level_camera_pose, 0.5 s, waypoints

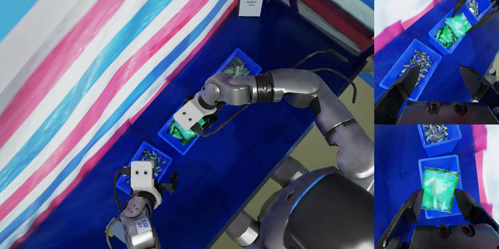R 12 805 123, -35 86 -37, -68 4 73, 58. L -69 774 -12, 23 79 56, 96 -26 -2, 74. Camera 890, 0 99 14, 100 0 0
R503701281465586463432504573058 L483693247523579556596474498074

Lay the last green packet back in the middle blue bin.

R499711281469589468429501570073 L480692242524577559595468502075
